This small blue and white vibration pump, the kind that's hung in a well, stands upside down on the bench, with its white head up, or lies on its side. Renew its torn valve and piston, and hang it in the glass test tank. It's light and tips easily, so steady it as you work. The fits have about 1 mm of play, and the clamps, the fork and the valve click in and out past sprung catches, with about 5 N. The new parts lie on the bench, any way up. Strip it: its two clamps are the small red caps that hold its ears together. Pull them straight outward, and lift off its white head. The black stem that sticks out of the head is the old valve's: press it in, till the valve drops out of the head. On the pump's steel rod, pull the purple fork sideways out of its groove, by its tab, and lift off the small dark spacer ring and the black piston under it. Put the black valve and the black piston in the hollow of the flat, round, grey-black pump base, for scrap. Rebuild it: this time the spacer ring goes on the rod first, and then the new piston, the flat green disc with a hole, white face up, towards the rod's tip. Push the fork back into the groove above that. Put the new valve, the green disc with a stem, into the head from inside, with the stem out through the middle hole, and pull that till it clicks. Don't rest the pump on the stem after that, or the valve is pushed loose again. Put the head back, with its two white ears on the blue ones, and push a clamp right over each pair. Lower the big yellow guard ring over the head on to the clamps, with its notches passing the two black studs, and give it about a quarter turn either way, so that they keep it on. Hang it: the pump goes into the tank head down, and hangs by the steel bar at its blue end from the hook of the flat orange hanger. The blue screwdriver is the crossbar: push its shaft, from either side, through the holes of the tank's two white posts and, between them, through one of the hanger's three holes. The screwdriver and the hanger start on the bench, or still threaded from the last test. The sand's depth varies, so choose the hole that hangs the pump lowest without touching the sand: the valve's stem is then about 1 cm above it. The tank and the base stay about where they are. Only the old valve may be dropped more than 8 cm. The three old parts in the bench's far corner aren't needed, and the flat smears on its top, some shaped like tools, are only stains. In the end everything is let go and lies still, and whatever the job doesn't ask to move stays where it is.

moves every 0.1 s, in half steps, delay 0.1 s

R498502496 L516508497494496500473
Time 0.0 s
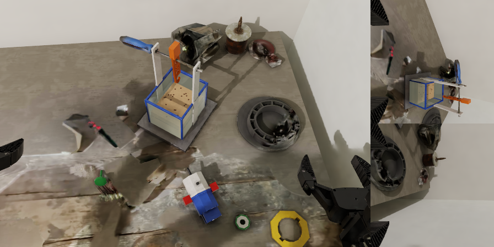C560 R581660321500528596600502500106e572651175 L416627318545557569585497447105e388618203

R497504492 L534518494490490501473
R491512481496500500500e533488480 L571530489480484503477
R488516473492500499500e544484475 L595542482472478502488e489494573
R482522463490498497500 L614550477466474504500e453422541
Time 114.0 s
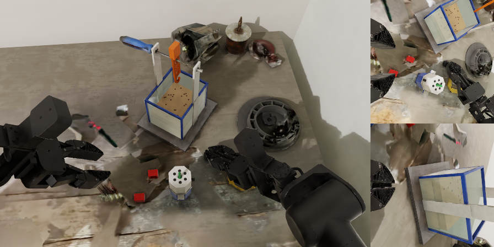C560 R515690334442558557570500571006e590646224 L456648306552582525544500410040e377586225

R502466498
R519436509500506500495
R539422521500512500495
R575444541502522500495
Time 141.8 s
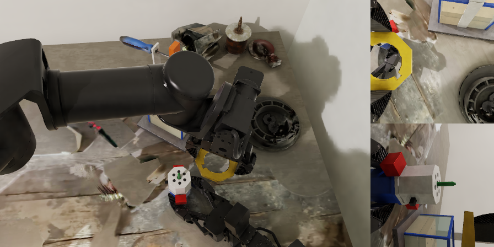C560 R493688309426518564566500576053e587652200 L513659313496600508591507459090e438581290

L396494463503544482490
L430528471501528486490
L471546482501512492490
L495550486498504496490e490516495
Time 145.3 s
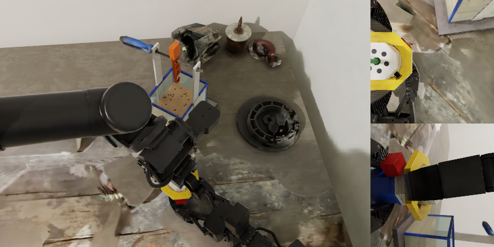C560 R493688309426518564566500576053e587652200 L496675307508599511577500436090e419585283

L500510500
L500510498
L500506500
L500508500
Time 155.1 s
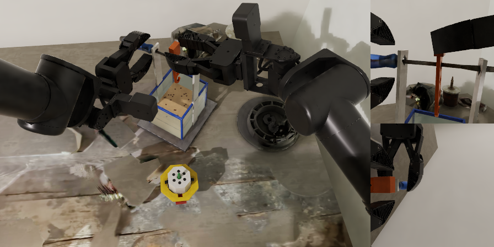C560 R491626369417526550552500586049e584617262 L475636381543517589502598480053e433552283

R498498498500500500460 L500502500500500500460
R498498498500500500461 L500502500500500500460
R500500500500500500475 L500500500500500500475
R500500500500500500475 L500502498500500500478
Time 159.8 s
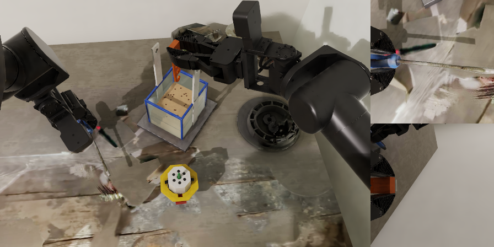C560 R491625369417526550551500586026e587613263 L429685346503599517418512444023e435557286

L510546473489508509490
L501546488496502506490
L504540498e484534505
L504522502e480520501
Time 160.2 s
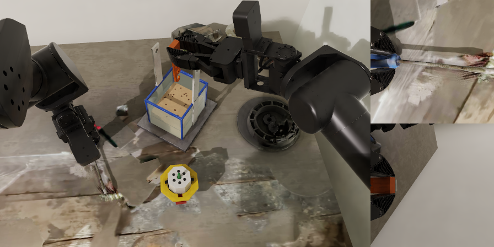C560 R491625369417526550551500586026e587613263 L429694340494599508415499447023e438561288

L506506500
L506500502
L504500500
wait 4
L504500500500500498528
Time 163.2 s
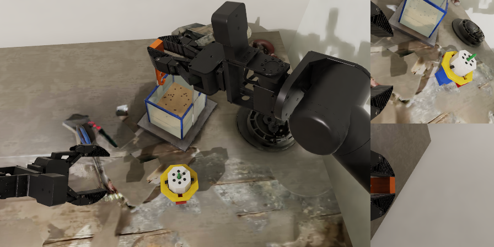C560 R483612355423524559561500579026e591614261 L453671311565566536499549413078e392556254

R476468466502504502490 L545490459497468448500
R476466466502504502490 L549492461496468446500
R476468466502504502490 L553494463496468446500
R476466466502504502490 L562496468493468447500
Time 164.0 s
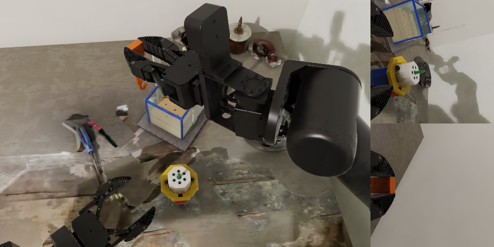C560 R475600343428522566568500573026e587615262 L478668299570514570568515429078e382607218

R480474475 L579498515494482474500
R485476479502502502490 L560498534497492488500
R491480485 L549500543
R491488487e508484507 L535498544
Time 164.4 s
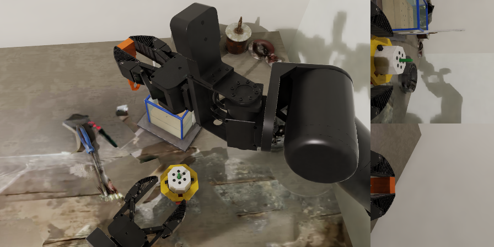C560 R472596339430521568570500571026e585614263 L493669303564506577577500436078e393627208

R493492491e512480507 L530500536e530534506
R498494498 L517500519e518520499
R498498498 L503496508
hold
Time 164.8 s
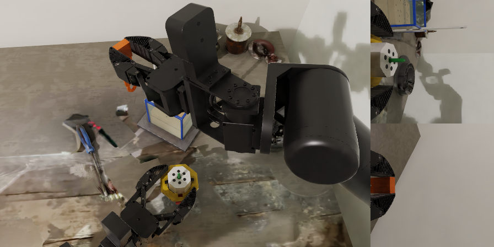C560 R471594338430521568570500572026e586612264 L497669309564506577577500436078e398632210

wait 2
L500498500
L498498500
L498500500500500500460
L500500498500500500460
L500500498500500500460
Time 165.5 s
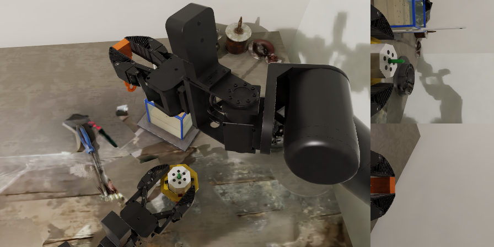C560 R471594338430521568570500572026e586612264 L497668309564506577577500436061e398632210

L500500498500500500460
L500500498500500500460
L500500498500500500460
L500478500
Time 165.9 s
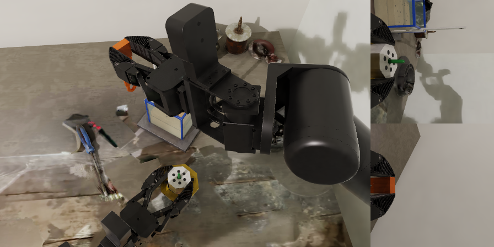C560 R471594338430521568570500572026e586612264 L497669309563506577577500436052e397631210

L500458500
L499440508511504513490
L501432512520508527490
L499452520529514542490
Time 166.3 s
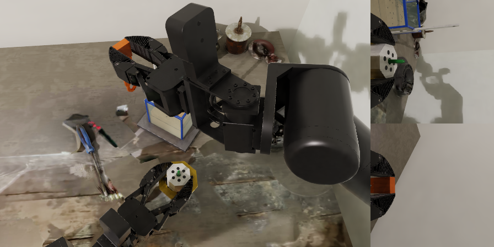C560 R471594338430521568570500572026e586612264 L496662309564509576576509435052e393627212

L500472524535516548490
L496488530537514553490e486476531
L498486528537514553490e490480527
L496484528537512553490
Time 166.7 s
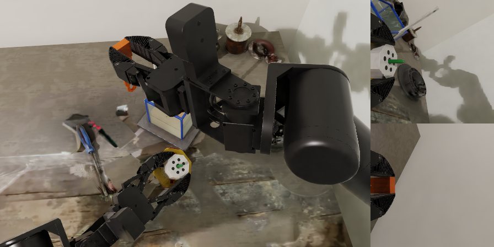C560 R471594338430521568570500572026e586612264 L496660313568517572557550435052e388619220

L496484528537510553490
L498486526535510552490
L498488526535510552490
L498486528535508552490
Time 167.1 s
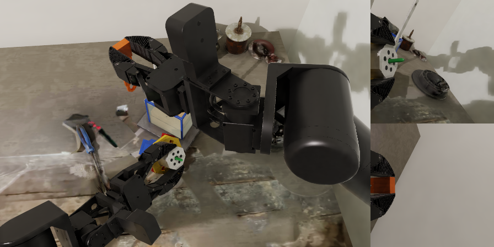C560 R471594338430521568570500572026e586612264 L494660319564526572524582449052e387616226

L496490528532506554490
L496488528532504554490
L498488528532504554490
L498488528531502554490
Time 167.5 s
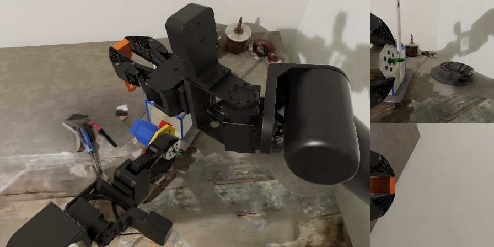C560 R471594338430521568570500572026e586612264 L492660324554535577483594470052e388618231

L496490530528500556490
L494490532530500556490
L494490534530500556490
L490492531530498556490
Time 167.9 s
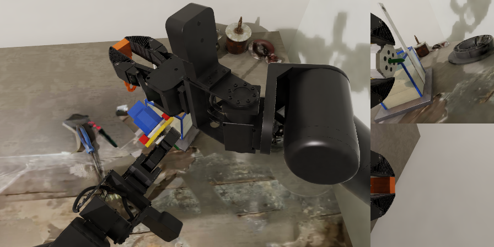C560 R471594338430521568570500572026e586612264 L489659330538538584443582489052e393623236

L490486531534496554490e527528514
L484486531537494553490e526528508
L478486531537492551490
L472484528537490551490
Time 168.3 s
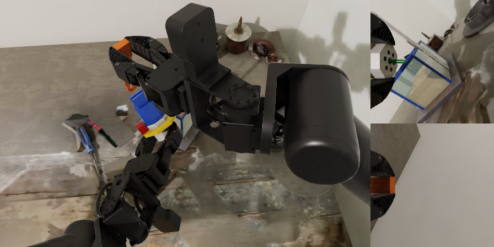C560 R471594338430521568570500572026e586612264 L486658336521528594415552503052e398628239

L472482524537488551490
L470480522539486551490
L468480522537484549490
L475486516528488534490
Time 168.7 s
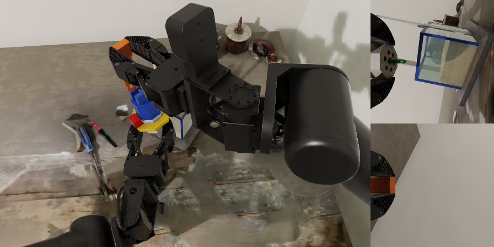C560 R471594338430521568570500572026e586612264 L479654340504506600401514503052e402630241

L483486511519492521490
L491490507509496511490
L500492504
L504492502e504506494
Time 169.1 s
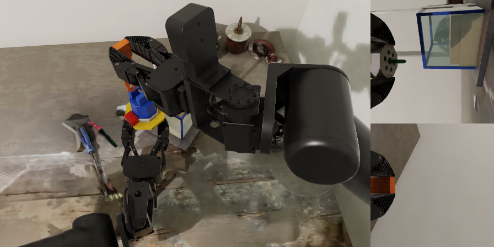C560 R471594338430521568570500572026e586612264 L475653342499496600400500499052e403632242

L504492502
L500492502
L502490502
L502490502
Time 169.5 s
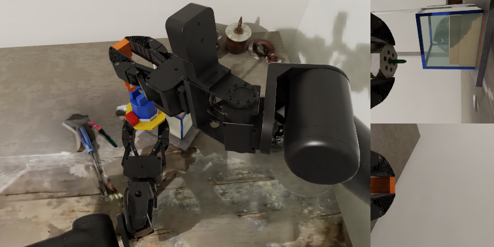C560 R471594338430521568570500572026e586612264 L476654342499496600400500499052e404632241

L502490502
R502510502500502498490 L502490502
R502520504 L502490502
R502530502 L502492502
R500536498 L502494502
R500538498 L500496502
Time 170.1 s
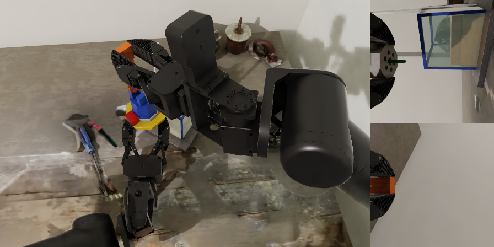C560 R472598339431521569571499571026e587613263 L476653342499495600400500499052e404632241

R498538498e513504493
R500530498e512498497
R500520498
R504508504
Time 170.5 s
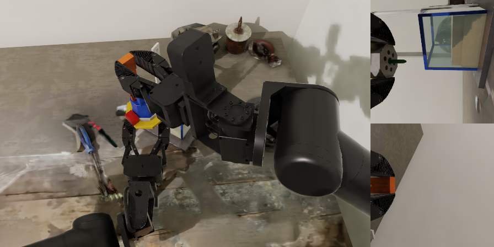C560 R472603339431521569570500571026e589614262 L476653342499495600400500499052e404632241

R508508507
R513508513
R519508519
R517508517
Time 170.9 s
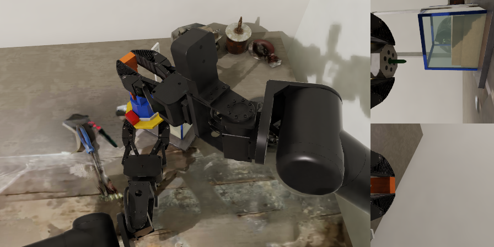C560 R473603340430521568570500572026e590614262 L476653342499495600400500499052e404632241

R511508511
R506502504e506486504
R504496504e506482506
R502488504
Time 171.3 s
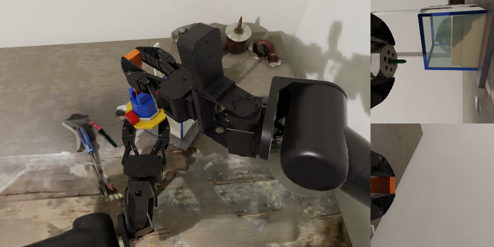C560 R474603341430521568570500571026e591613262 L476653342499495600400500499052e404632241

R500484502
R500488502
R500494502
hold
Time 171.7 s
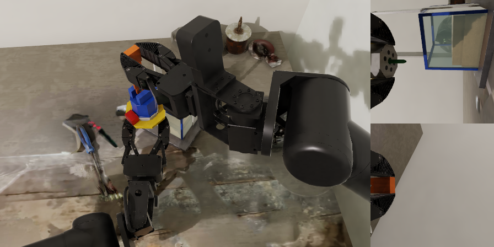C560 R474601341430521569570499571026e591610263 L476652342499495600400500499052e404632241

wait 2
R502496500
R500492500
R500494500
R500494500
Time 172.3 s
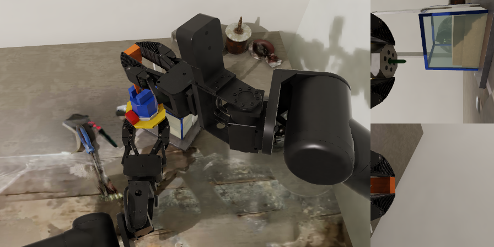C560 R475601341431522569570500571026e591610263 L476652342499495600400500499052e404632241

R500496500
R500496500
R500496500
R500496500
R500496500
R500496500
R500496500
R500496500
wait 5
L500500500500500500533
L500500500500500500533
L500500500500500500530
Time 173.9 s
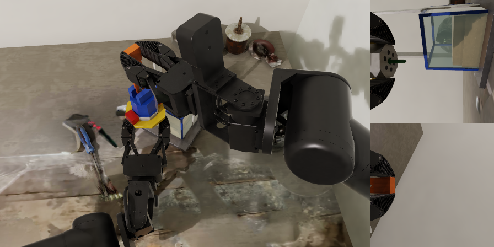C560 R475600341431522569570500571026e591610263 L476652342499495600400500499062e404632241

L500500500500500500514
hold
hold
hold
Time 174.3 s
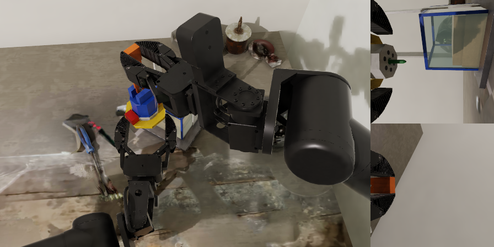C560 R475600341431522569570500571026e591610263 L476652342499495600400500499084e403632241

hold
L501502480
L501502462
L503510428496500500500
L500512404494500500500
L479516416470496492468
